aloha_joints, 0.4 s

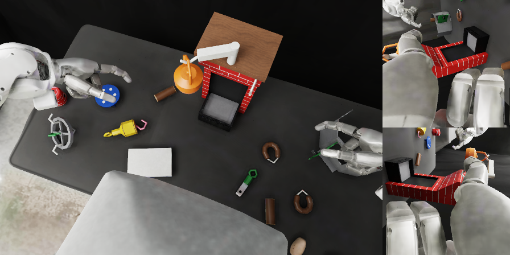R joints 86 -73 -2 84 -32 36 -3, 435 -261 268, -26 90 -35, -72 6 69, 95, tips -61 -45 198, -63 -157 195, -22 -78 96, -3 -81 91, 17 -87 82. L joints 95 -72 -19 85 -36 28 4, 430 257 250, -27 -87 -40, 76 7 -65, 96, tips -56 51 197, -60 164 193, -17 82 97, 2 84 90, 22 86 82. Camera 197 -12 875, 30 9 -95, 28 -96 0
[1.651, -1.258, -0.335, 1.492, -0.630, 0.497, 0.069, 1.00, -0.056, 0.051, 0.197, -0.060, 0.164, 0.193, -0.017, 0.082, 0.097, 0.002, 0.084, 0.090, 0.022, 0.086, 0.082, 1.494, -1.272, -0.039, 1.461, -0.566, 0.623, -0.055, 1.00, -0.061, -0.045, 0.198, -0.063, -0.157, 0.195, -0.022, -0.078, 0.096, -0.003, -0.081, 0.091, 0.017, -0.087, 0.082]

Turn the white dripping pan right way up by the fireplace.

[1.518, -1.351, -0.436, 1.778, -0.972, -0.046, 0.051, 1.00, -0.056, 0.051, 0.197, -0.060, 0.164, 0.193, -0.017, 0.082, 0.097, 0.002, 0.084, 0.090, 0.022, 0.086, 0.082, 1.494, -1.272, -0.040, 1.461, -0.566, 0.623, -0.054, 1.00, -0.061, -0.045, 0.198, -0.063, -0.157, 0.195, -0.022, -0.078, 0.096, -0.003, -0.081, 0.091, 0.017, -0.087, 0.082]
